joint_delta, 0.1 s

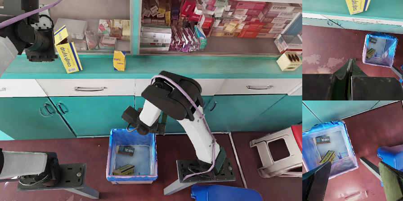R joints 52 130 46 1 42 64, 247 -102 769, 58 -35 -73, -32 -93 19, 86. L joints -4 76 77 -52 -8 -6, 328 268 1138, 64 10 -76, 10 -99 -4, 0. Camera -119 6 1611, 51 -11 -85, -5 -99 9

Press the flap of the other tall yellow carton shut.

R398310417516463354501 L429508381788344417500
